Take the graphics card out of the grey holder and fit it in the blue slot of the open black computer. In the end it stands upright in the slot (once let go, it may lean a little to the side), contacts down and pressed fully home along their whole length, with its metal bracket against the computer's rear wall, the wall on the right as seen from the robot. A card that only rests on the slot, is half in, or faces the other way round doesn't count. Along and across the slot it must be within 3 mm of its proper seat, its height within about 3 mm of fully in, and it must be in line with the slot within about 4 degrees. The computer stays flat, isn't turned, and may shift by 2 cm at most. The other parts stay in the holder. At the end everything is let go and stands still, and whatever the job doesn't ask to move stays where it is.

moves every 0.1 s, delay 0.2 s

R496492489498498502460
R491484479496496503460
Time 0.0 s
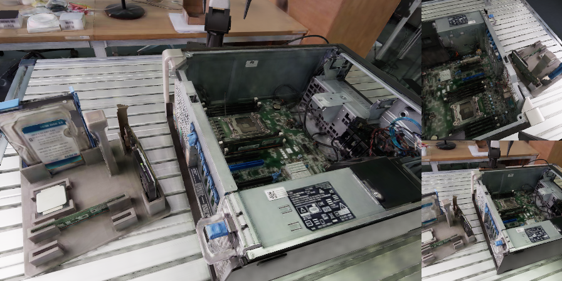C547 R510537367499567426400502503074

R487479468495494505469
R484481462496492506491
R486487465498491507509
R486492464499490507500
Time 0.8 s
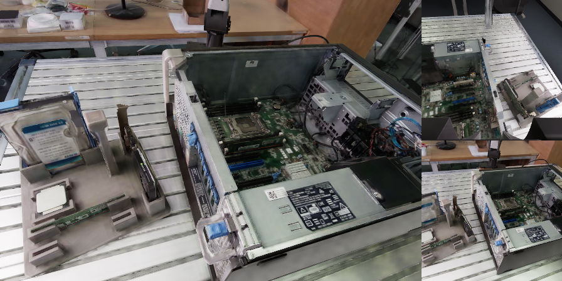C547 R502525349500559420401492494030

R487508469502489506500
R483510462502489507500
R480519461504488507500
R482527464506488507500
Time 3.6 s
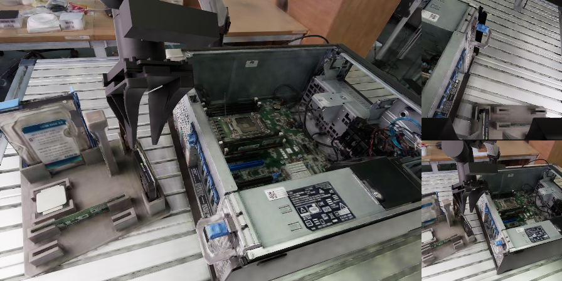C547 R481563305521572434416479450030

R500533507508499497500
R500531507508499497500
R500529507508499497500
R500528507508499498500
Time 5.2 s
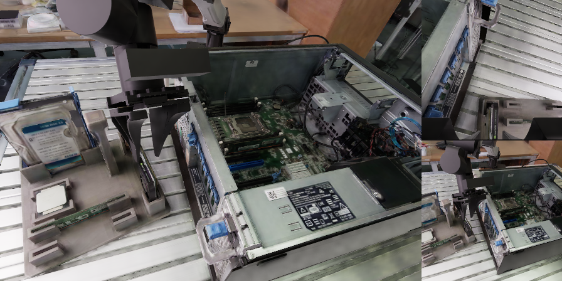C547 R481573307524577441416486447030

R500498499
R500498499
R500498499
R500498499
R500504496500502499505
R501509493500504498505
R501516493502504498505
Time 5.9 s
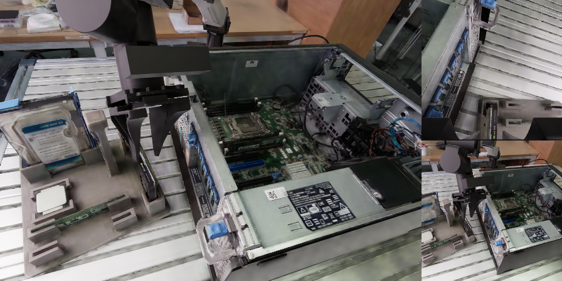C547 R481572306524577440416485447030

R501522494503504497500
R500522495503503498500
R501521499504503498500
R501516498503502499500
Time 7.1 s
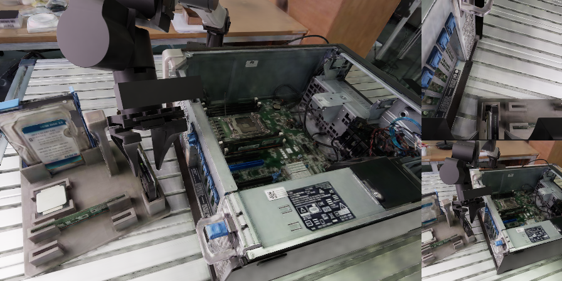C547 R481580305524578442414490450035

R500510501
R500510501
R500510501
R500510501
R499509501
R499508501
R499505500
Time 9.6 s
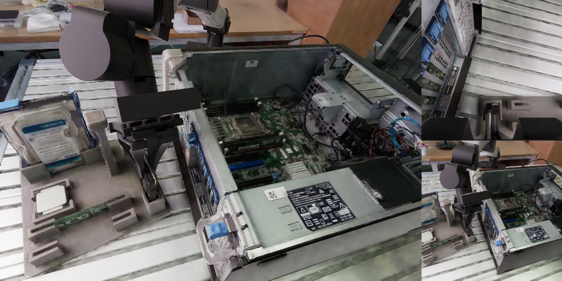C547 R481583305524579444413492451013

R501498501
R501498501
R501498501
R501498501
R501498501
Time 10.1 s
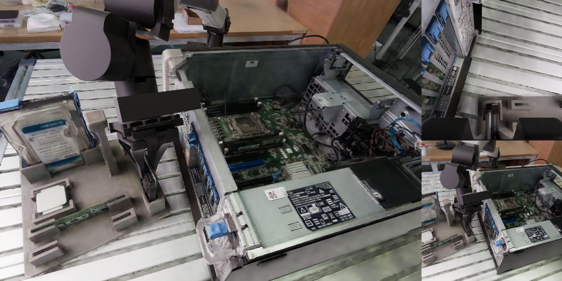C547 R481583305524579443413492451013

R501498501
R501498501
R501498501
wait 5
R501496501
R501494501499500500490
R501490501
R502486502
R501482501497500500490
R501476501497500500490
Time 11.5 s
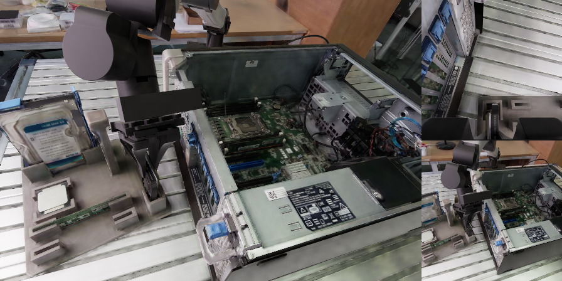C547 R481583306524579444413492451013

R501471501496499500490
R499464499494500501490
R499457498492500501490
R498450497490500501490
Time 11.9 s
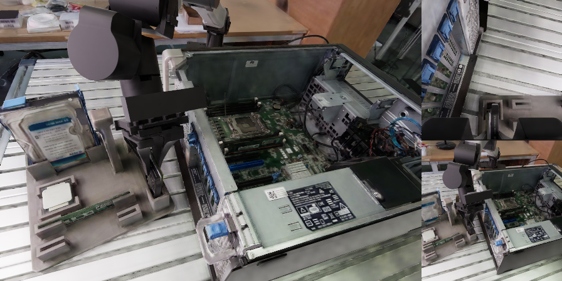C547 R483583307524581446413493451013

R497438497487500502490
R496426495484499503490
R495429492483499504490
R495423493481497505490
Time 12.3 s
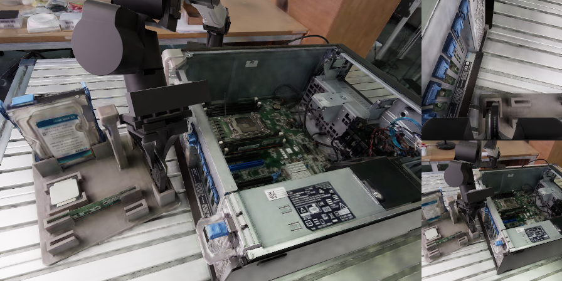C547 R484580310525582448413495451012

R495430496482495506490
R496437502483491507490
R498441507484487508490
R500447510485482510490
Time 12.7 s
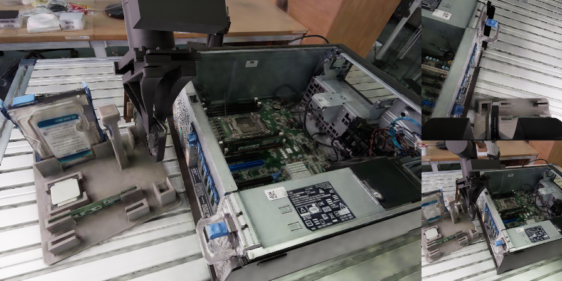C547 R484560311522576438415484450012

R501449509484479511490
R504457511486476511490
R505465512488474511490
R507474510489472511490
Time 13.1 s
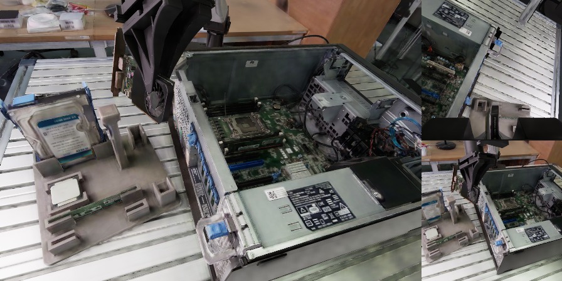C547 R485545316523571434425469441012

R507480510490472511490
R508484510491472510490
R510485510490472509490
R515484509490471509490
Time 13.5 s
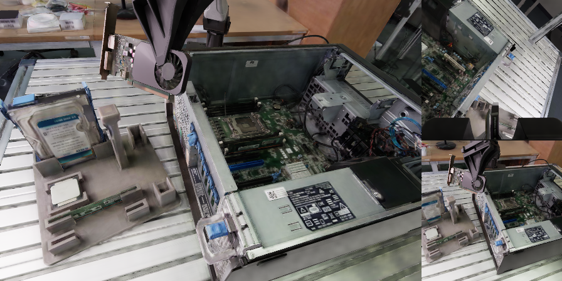C547 R488539320530570436445458428012

R519485509489470508490
R528484508489470507490
R536485509489470506490
R544485509490472504490
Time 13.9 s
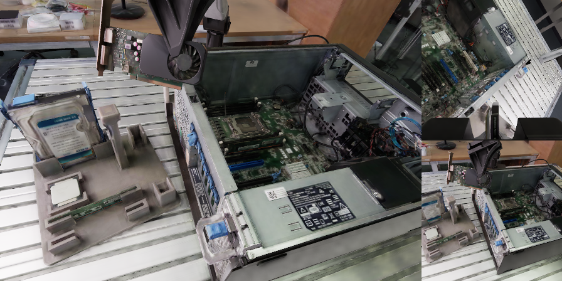C547 R492538324539572442469451418012

R550485508490474502490
R549485508491477500490
R546488508492480499490
R544489507493483499490
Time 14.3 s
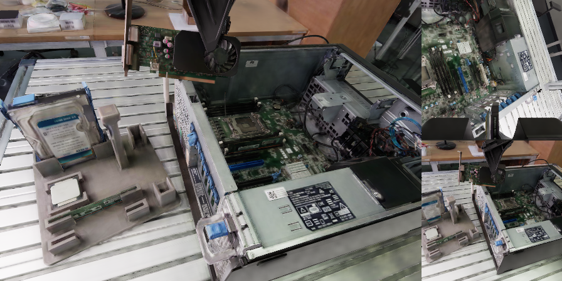C547 R505537329548573451494447415012

R544492508494484499490
R532491503494489498490
R530495502495490498490
R531499502496491499490
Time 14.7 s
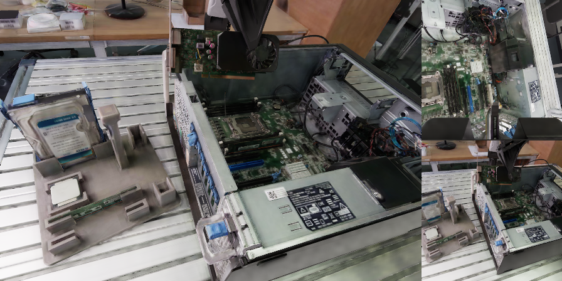C547 R519537333554574459509446416012

R536503502497490499490
R527499498496493499490
R522506490498494500490
R516515483500497502490
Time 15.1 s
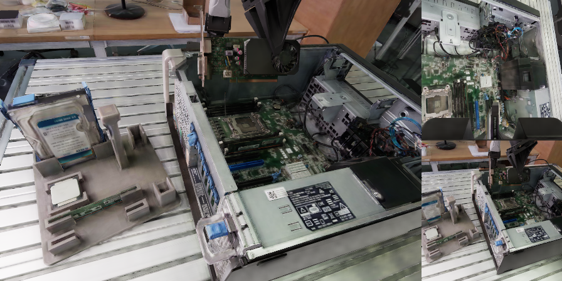C547 R530540338557576468518450415012

R514524480503497503490
R510535472506498504490
R508541469508499504490
R502533472507500502490
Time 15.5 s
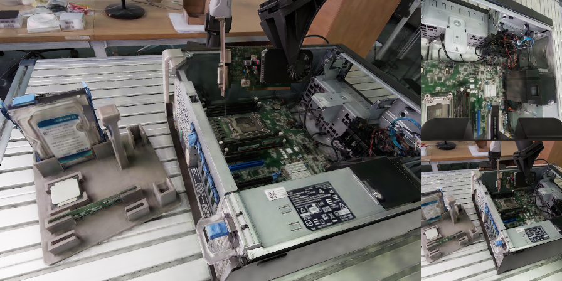C547 R537545337555579473525454415012

R498532475507500502490
R496530476506500502490
R497522480504500500490
R497526483504499500490
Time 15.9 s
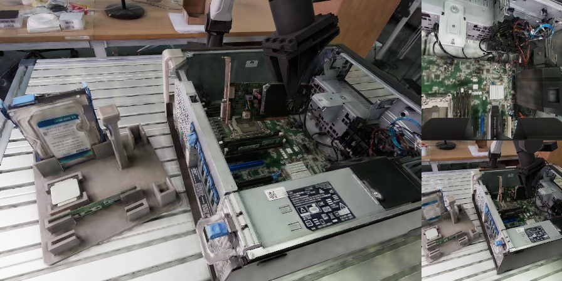C547 R539556331551584482528464411012

R497527486505499499490
R497524485504499499490
R496524485503500499490
R495522487503500499490
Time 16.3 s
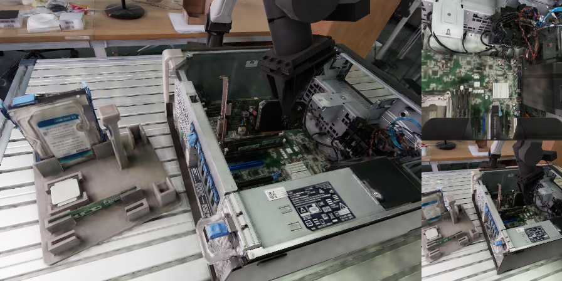C547 R538562328548587487529470409012

R495519488
R495517487501500498490
R496513488
R496514488501500497490
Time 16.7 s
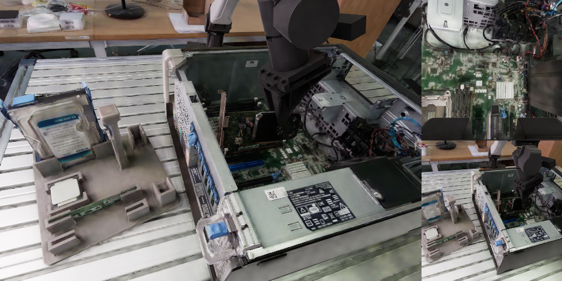C547 R538567327547588491530474408012

R496515489501500497490
R496516489501501497490
R496516490501501497490
R496514490500501497490
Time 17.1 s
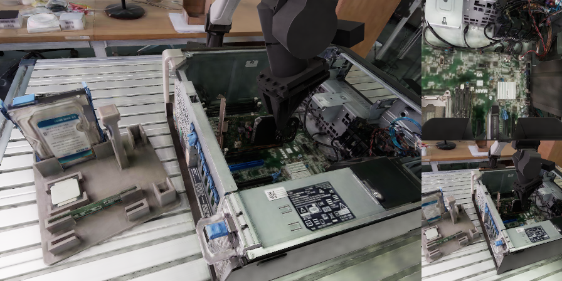C547 R538569327546588492530476408012

R497513490500501497490
R496513490500501497490
R496513489500501497490
R496513489500501497490
R497511490500500497490
R500503491498500497490
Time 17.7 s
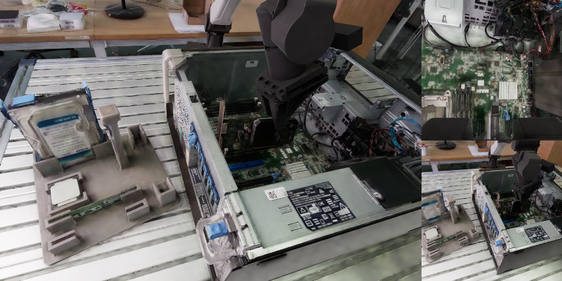C547 R537570327546588493530477408012

R503495493497499497490
R505491495497499497490
R505492497497499498490
R503497500
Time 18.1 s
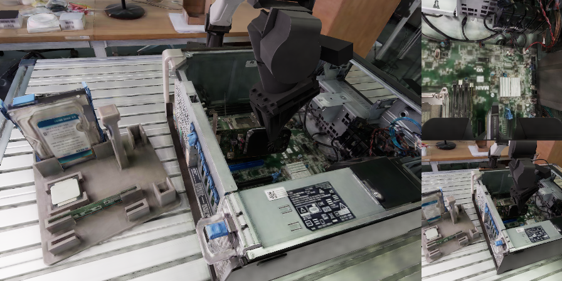C547 R536575325547588494529478407012

R501501503
R500501504
R499501504
R499499503
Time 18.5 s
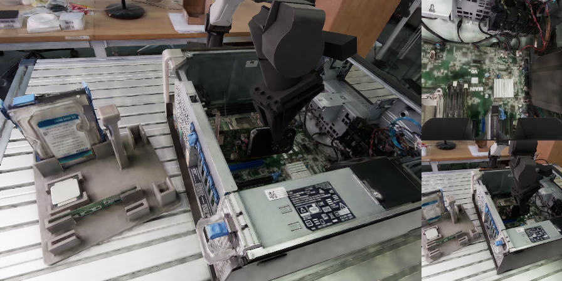C547 R537573323549587492529475408012

R499497501
R500494500
R499492499
R499493499
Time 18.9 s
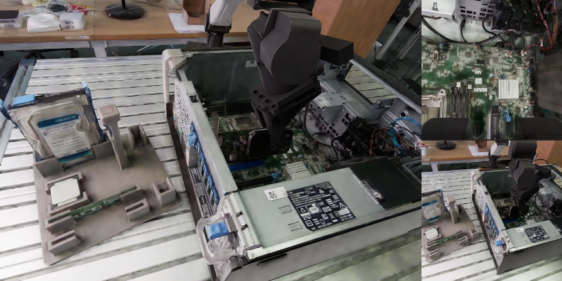C547 R536575325549587494529477407012

R499493499
R500495499
R500497499
hold
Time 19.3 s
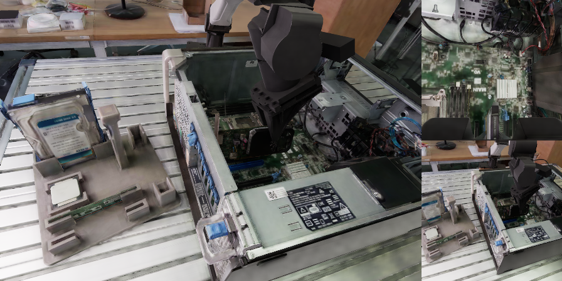C547 R536574325549587493529476407012

hold
R497502498500501503490
R495504497499502506490
R494505497499503507490
R493509497499504508490
R494510498500504509490
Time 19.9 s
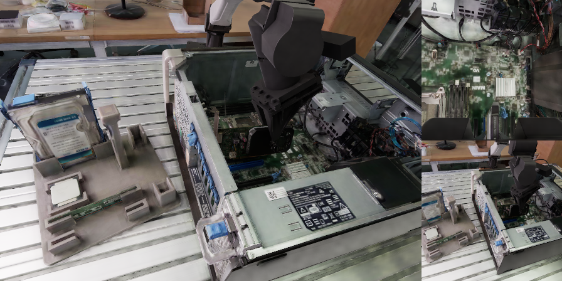C547 R536573324547588491529475408012

R495510499500504508490
R497508499500504506490
R497507500501503504490
R497505501501503503490
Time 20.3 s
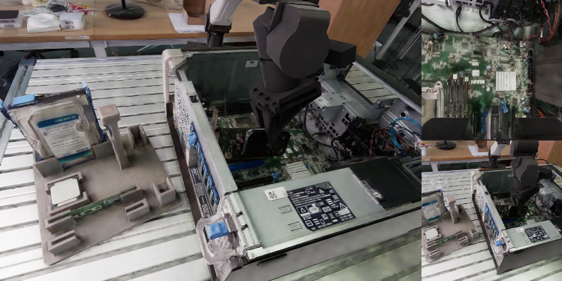C547 R534575323541591489529476407012

R498504501501502502490
R499504501
R499504501
R499503501
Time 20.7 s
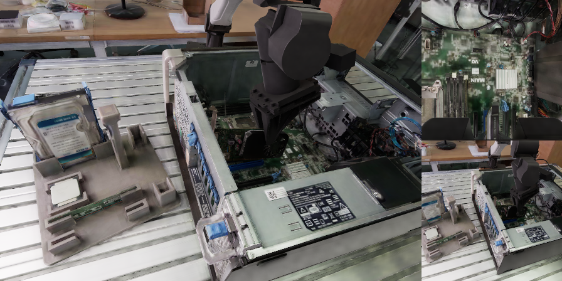C547 R534575323539591489528476407012

R499503501
R499503501
R499503501
R499503501
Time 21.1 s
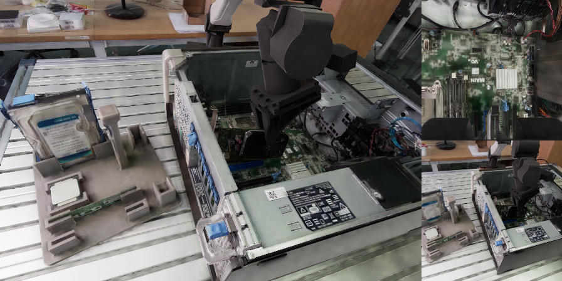C547 R534575323538592488528477407012

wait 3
R500503500
R500505500
R500506500502500500490
R500506500
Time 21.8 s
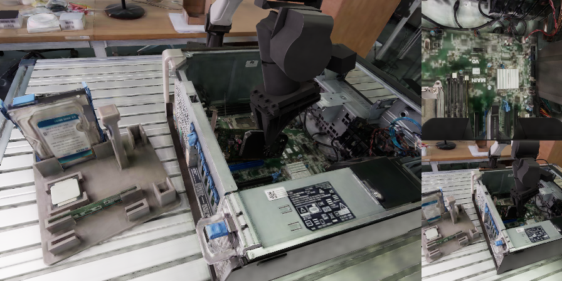C547 R534576323538592489528478407012

R500505499
R501508499502500500490
R501510499
R501511499
R500511499
R500511499
R500511499
R500511499
R500511499
R500511499
R500511500
R500509500
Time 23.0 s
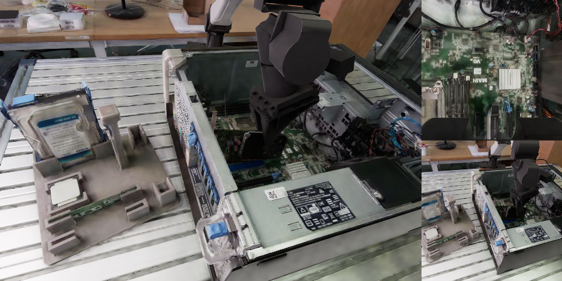C547 R534577323538592490528478406012

R501506501
R501506501
R500506501
R500506500
R500506501
R500506501
R500505501
R500505501
R500505501
R500505501
R501505499
R501506498
R501506497
R501506497
R501502499502500500490
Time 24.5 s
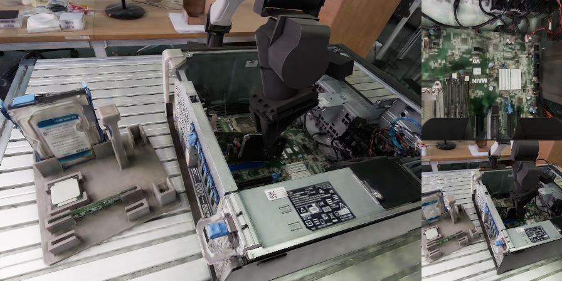C547 R534579323538592490527479406012

hold
hold
hold
hold
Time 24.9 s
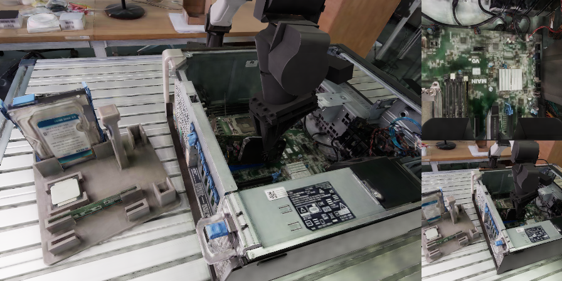C547 R534580323538592491527480406012

hold
hold
hold
hold
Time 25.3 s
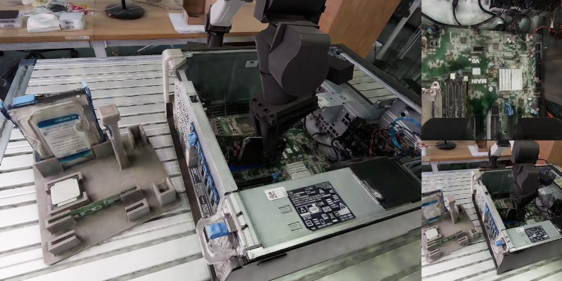C547 R534580323538592492527480406012

R499501499500500500514
R498501499
R497501498
R496496500499499500484
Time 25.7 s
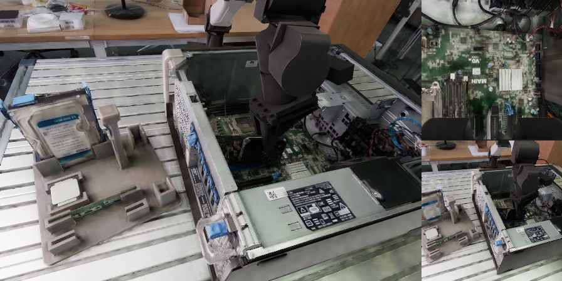C547 R534580322538592492527481406020

R496484499497499500485
R496479501497499500495
R495480504
R495480504
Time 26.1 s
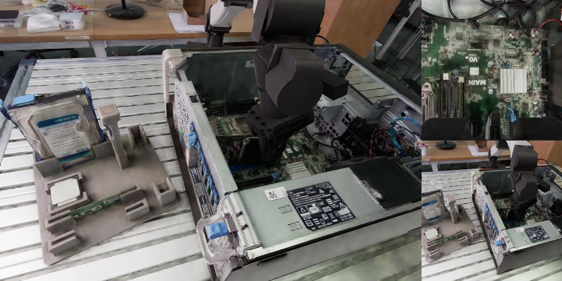C547 R534585321538592493528482406014

R495480504
R495480504
R495480504
R496480504
R496481504
R496481504
R496481503
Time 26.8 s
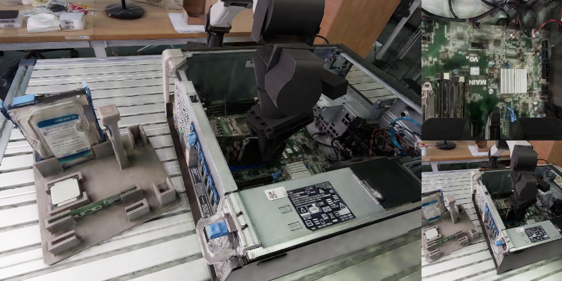C547 R534585321538592494529482406014

R497482502
R497483502
R500492500
R504504494
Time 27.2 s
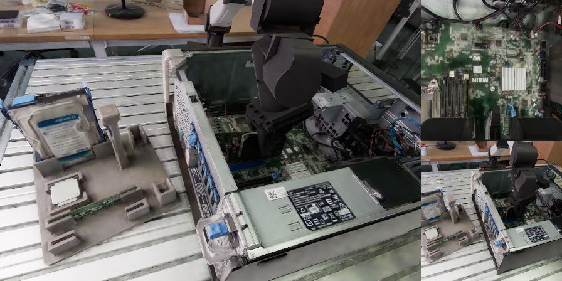C547 R533581323538592494529482406014

R506511492
R505512493
R504512493
R503512494
